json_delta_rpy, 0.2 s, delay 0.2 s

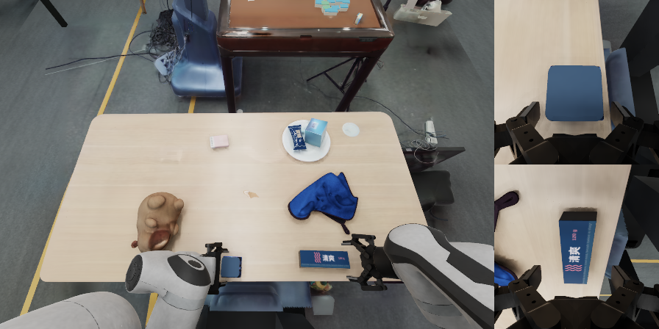R 351 -319 94, -3 47 -88, -100 -8 0, 85. L 298 61 25, 2 -49 -87, -100 -5 0, 85. Camera 349 -18 794, 39 4 -92, 8 -100 -1

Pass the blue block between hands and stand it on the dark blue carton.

{"right": {"position": {"x": 0.3, "y": 0.0, "z": 4.1}, "grip": 0.99}, "left": {"position": {"x": 0.1, "y": -0.1, "z": -0.4}, "grip": 0.99}}
